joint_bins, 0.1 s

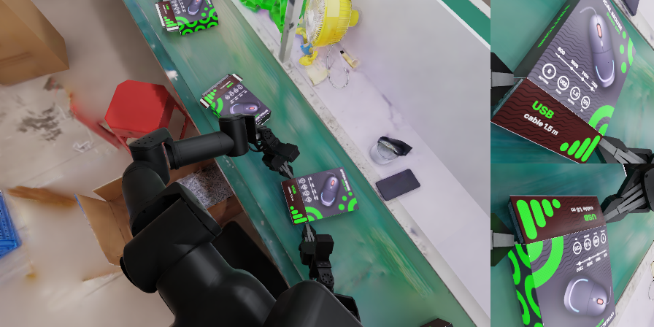R joints 19 -18 36 -127 8 47 12, 278 32 39, 51 57 -64, 75 -66 1, 0. L joints -4 51 -24 -96 8 7 -60, 367 212 40, 9 -71 -70, -99 -13 0, 0. Camera 93 144 920, 20 22 -95, 74 -67 0

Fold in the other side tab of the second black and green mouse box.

124 124 129 118 122 138 128 0 139 135 137 113 136 138 137 0
